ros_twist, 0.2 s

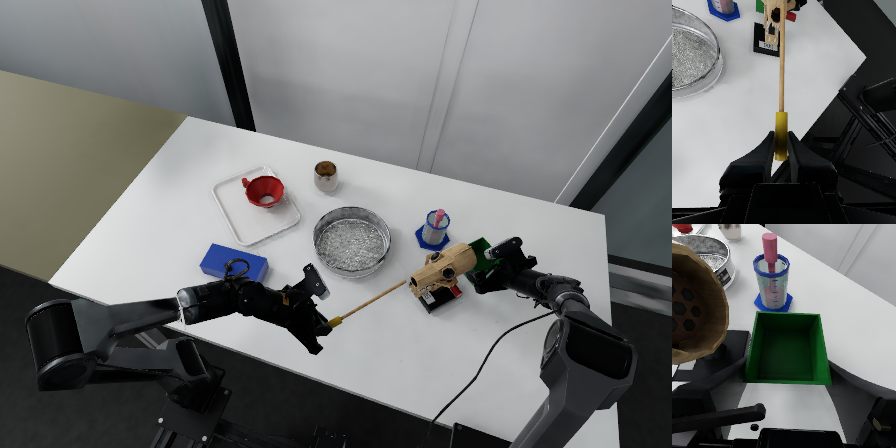R 462 -239 66, 51 49 -71, 72 -69 3, 84. L 166 77 140, 24 -55 -80, -69 -68 26, 16. Camera -109 -50 928, 55 19 -82, 33 -95 -1

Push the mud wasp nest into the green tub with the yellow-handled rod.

right_twist: {linear: {x: -0.002, y: 0.004, z: 0.002}, angular: {x: 0.01, y: 0.00, z: 0.02}}
right_gripper: {position: 0.072}
left_twist: {linear: {x: 0.000, y: 0.000, z: 0.000}, angular: {x: 0.00, y: 0.00, z: 0.00}}
left_gripper: {position: 0.001}
